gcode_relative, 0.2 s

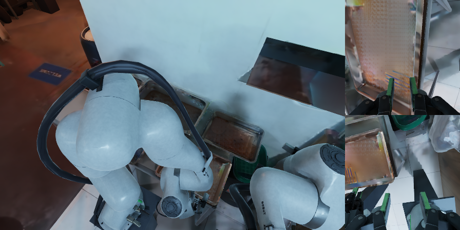R 250 -231 375, 13 7 -99, -17 -98 -9, 53. L 180 41 124, 49 3 -87, -87 -3 -49, 30. Camera -90 -27 1066, 53 28 -80, 46 -89 0

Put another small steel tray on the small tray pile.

T1 G91 G1 X2.4 Y20.1 Z-3.0 A0.2 B0.8 C0.7 S53.1
T2 G91 G1 X10.4 Y17.0 Z0.8 A0.1 B1.0 C1.8 S29.8
